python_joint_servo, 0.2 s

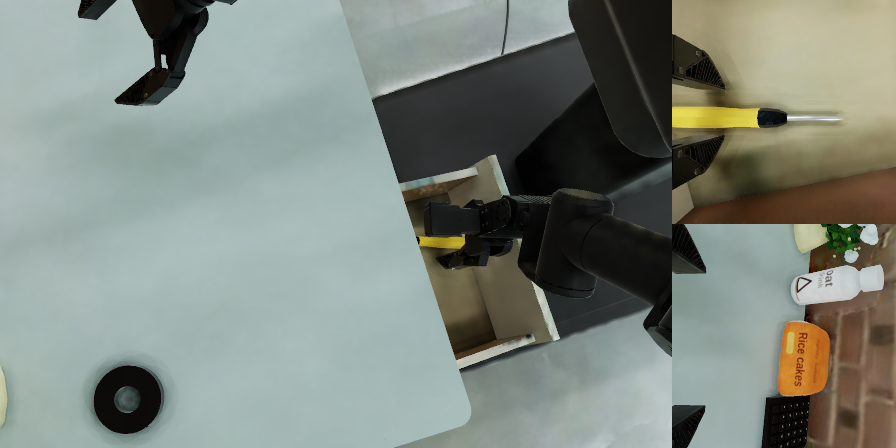R joints 13 -9 -1 -126 -7 53 4, 483 -233 108, 82 10 -56, 13 -99 2, 108. L joints 10 6 -52 -47 29 4 28, 87 55 -289, 35 -6 -93, -27 -96 -4, 43. Camera 305 150 905, -5 -15 -99, -96 29 0
right.servo_j([0.227, -0.152, -0.013, -2.207, -0.118, 0.920, 0.063])
right.gripper.move(0.108)
left.servo_j([0.183, 0.104, -0.914, -0.824, 0.501, 0.071, 0.482])
left.gripper.move(0.043)

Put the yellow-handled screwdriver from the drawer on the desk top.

left.servo_j([0.177, 0.093, -0.917, -0.813, 0.501, 0.070, 0.483])
left.gripper.move(0.000)
